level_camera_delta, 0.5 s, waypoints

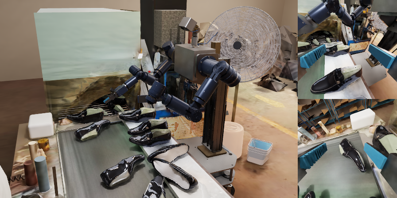R -296 649 1730, -77 50 -40, -30 28 91, 78. L 17 573 1601, 1 30 95, 100 -7 1, 92. Camera 836, 0 34 94, 100 0 0

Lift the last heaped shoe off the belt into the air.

R480603501550471527498 L500500500500500500500
